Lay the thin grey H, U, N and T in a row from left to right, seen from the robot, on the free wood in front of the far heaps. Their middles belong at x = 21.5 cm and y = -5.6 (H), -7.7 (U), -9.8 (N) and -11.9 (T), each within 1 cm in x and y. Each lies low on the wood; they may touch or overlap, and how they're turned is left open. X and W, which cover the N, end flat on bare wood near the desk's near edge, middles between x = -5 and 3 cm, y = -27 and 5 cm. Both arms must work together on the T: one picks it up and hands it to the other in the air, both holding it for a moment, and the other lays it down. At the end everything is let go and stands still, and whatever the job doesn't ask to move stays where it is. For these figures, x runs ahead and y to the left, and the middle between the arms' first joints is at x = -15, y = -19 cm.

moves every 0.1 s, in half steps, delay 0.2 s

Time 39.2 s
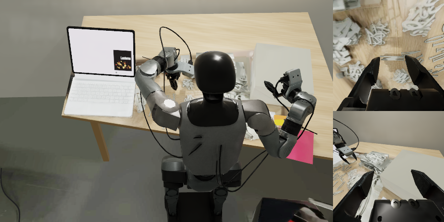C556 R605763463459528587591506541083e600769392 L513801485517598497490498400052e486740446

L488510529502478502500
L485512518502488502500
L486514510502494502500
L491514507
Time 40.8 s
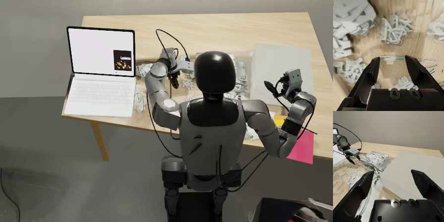C556 R605763463459528587591506541083e600769392 L513807490518598500505499400052e494745448

hold
hold
hold
hold
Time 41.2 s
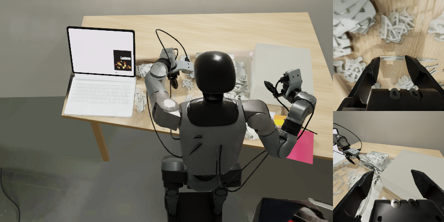C556 R605763463459528587591506541083e600769392 L512807490517599500505499400052e494745448

L500500500500500500514
L500500500500500500507
hold
hold
hold
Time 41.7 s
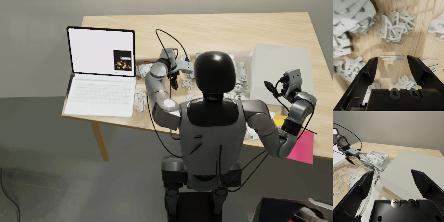C556 R605763463459528587591506541083e600769392 L512807490517599500505499400060e494745448

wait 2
L501474496
L499450490
L498456459500496498500
L502480428497492494500
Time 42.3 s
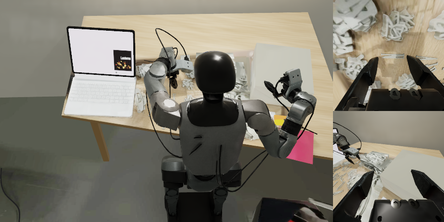C556 R605763463459528587591506541083e600769392 L511805491516599501506500400059e491743447

L503492422497488492500
L514496417497492490500
L508498416499490490500
L503498418501490490500
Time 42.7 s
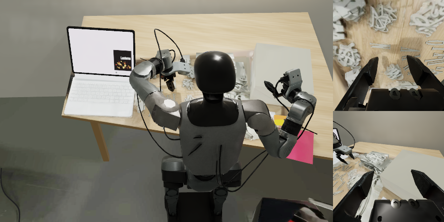C556 R605763463459528587591506541083e600769392 L508800479517599502514500401059e477738442

L505498418501490490500
L505496420501490492500
L504496426499492492500e464518457
L507494450501496494500e476518468
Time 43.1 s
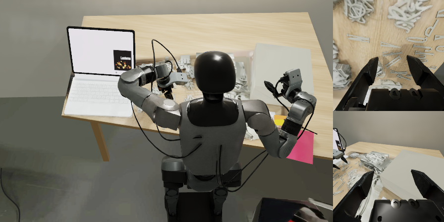C556 R605763463459528587591506541083e600769392 L505801465520598504522500402059e469739435

L505492464503496494500
L500490472505496495500
L499496462501494494500
L503496466501496494500
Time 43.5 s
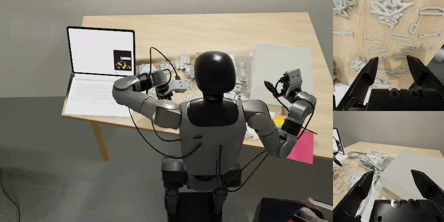C556 R605763463459528587591506541083e600769392 L505801457522598505526499403059e464740429

L504498472
L503498478501498496500
L503498480
L503498480
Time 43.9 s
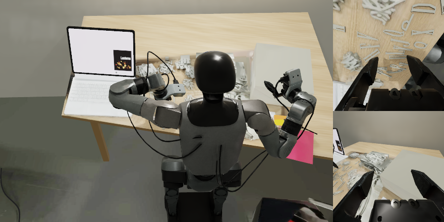C556 R605763463459528587591506541083e600769392 L504800452523597506528499404059e462740426

L501500480500498498500
L501500480
L500500482
L504500488
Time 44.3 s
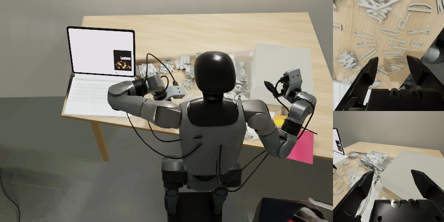C556 R605763463459528587591506541083e600769392 L504800450523597507529500404059e461740424

L503500490
L503500492
L503500492
L503502492
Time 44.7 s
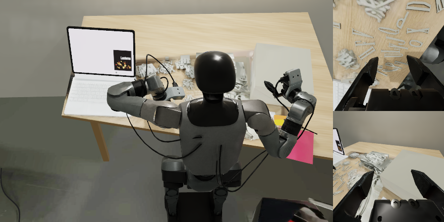C556 R605763463459528587591506541083e600769392 L504800449523597507529500404059e461740424

L501500494
hold
hold
hold
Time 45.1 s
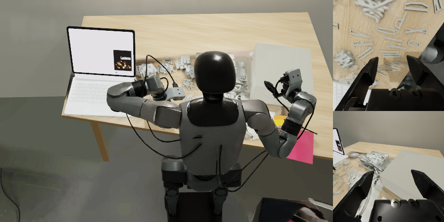C556 R605763463459528587591506541083e600769392 L504800448524597507529500404059e461740423

hold
L500512498
L498522498
L498528502500498500500
L495524505
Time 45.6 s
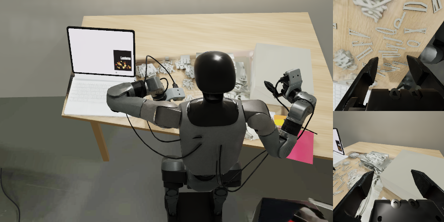C556 R605763463459528587591506541083e600769392 L505801448525597506529498404059e460741423

L495520503
L495518503
L498518502
L498516502
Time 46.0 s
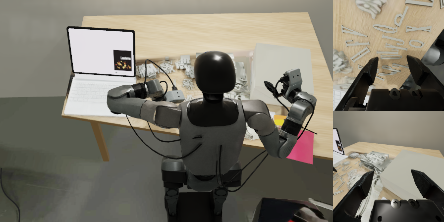C556 R605763463459528587591506541083e600769392 L504805447525597506530498405059e461743422

L496516501
L496512501
L498508502
L498504502
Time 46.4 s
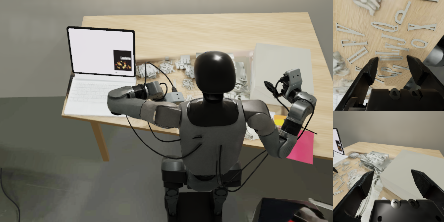C556 R605763463459528587591506541083e600769392 L504807447525597506530498405058e461744422

L498504500
L498504500
L498506500
L498504500
L498504500
L498504500
L498504500
L498504500
L498504500502500502489
L498504500502500502489
L498504498500500502494
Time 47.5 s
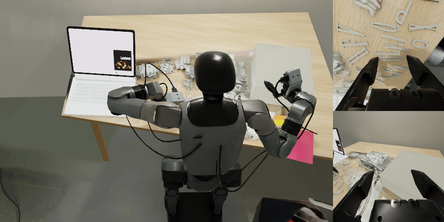C556 R605763463459528587591506541083e600769392 L504807448525597508530500405053e461744422

L499504496
L499504496
L499504496
L499494496498500502506
L499484496
L499466496
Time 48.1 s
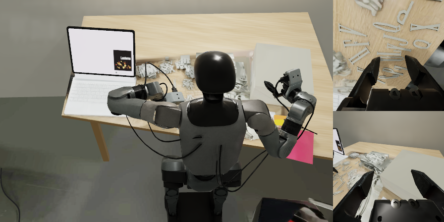C556 R605763463459528587591506541083e600769392 L504807448524597508530500405051e461744422

L502450500
L502464500
L503482496
L502494498
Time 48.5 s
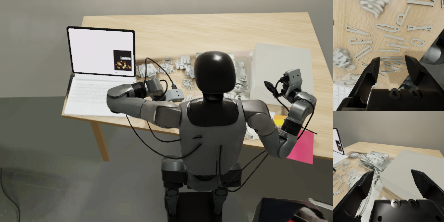C556 R605763463459528587591506541083e600769392 L503801448523597507530500405051e460741423

L502496500
hold
L502496502
hold
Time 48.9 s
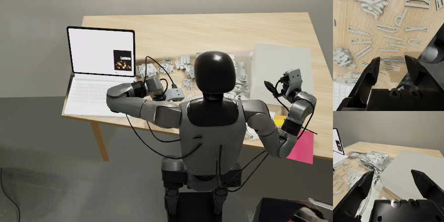C556 R605763463459528587591506541083e600769392 L503801448523597507530499405051e460740423

hold
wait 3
L502500531500504500500
L504500559500510500500
L501502583502512500500
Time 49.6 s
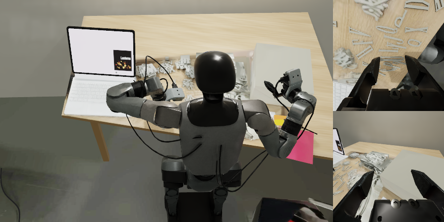C556 R605763463459528587591506541083e600769392 L504800448524597506529499404051e461740423

L494506558502508502500
L496506558500508502500
L499504566500510502500
L500500585502512502500
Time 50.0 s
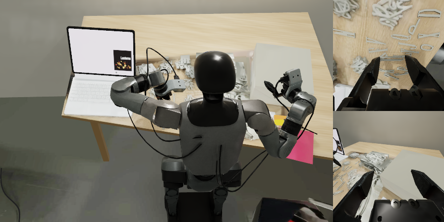C556 R605763463459528587591506541083e600769392 L505800459526597505523499403051e464740429

L494502560501508504500
L493502562501508504500
L498500572502510502500
L500498587504512503500
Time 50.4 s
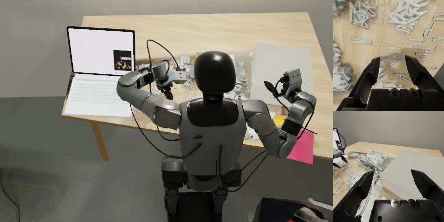C556 R605763463459528587591506541083e600769392 L507801470526597502516497401051e470741436

L491498565504508503500
L488504555504506503500
L493508550502506502500
L497508550504508503500
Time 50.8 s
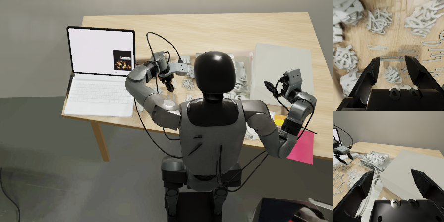C556 R605763463459528587591506541083e600769392 L508801481526596501510498401051e477742441

L490506545503504505500
L487502533
L487506520
L490510511
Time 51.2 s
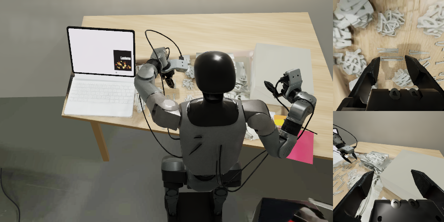C556 R605763463459528587591506541083e600769392 L509803488527596500506498400051e484744445

L495512507
L493514505
L493512505
L493512505
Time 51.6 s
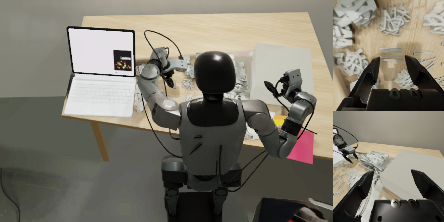C556 R605763463459528587591506541083e600769392 L508805489526596500506499400051e487746446

L494514503
L495508503
L493504505
L495502503
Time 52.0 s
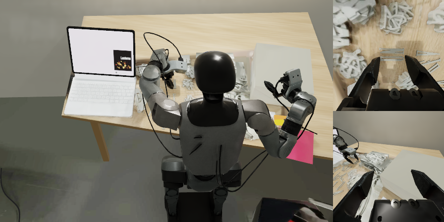C556 R605763463459528587591506541083e600769392 L508807490527596500506499400051e488747446

L495502503
L496502501
L495502503
L496502501
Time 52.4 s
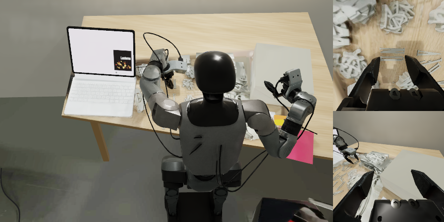C556 R605763463459528587591506541083e600769392 L508807490527596501506499400051e489747446

L496500501
hold
L496502499
L496500499500500500514
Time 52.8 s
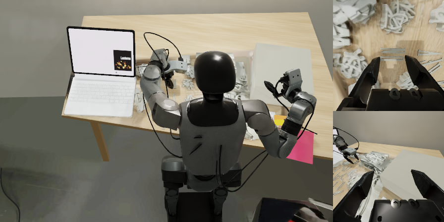C556 R605763463459528587591506541083e600769392 L508807490526597501505500400051e489747446

L498500500500500500507
hold
hold
hold
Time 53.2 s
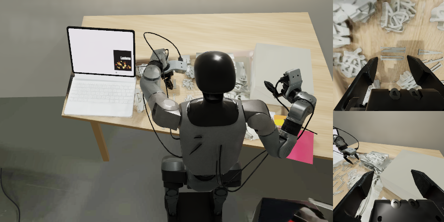C556 R605763463459528587591506541083e600769392 L508807490525597501506500400059e489747446

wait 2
L499474494
L496450487
L501452478500488498500
L513468476501474496500
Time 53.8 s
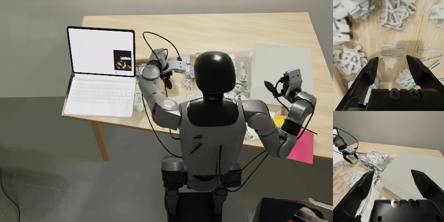C556 R605763463459528587591506541083e600769392 L504805489523597501508500400058e485745445

L511484467503462494500
L505492462503458496500
L502492458503458496500
L504490460503458494500
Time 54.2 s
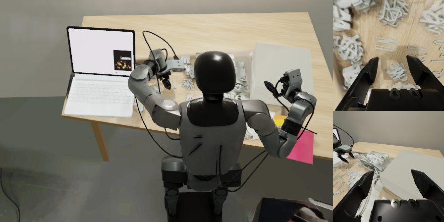C556 R605763463459528587591506541083e600769392 L503802484523597505524500403058e477742441

L500490460503458494500
L500490460503458494500
L499488464505460497500
L498486471505466497500e489534474
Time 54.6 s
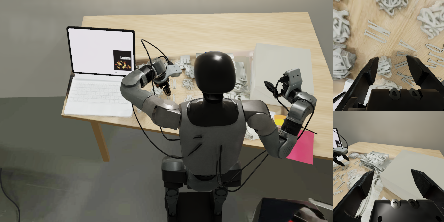C556 R605763463459528587591506541083e600769392 L501803476521597511549499413058e471744436

L499484480505472497500
L501484496506482497500
L502482498506486497500
L501488496504488499500
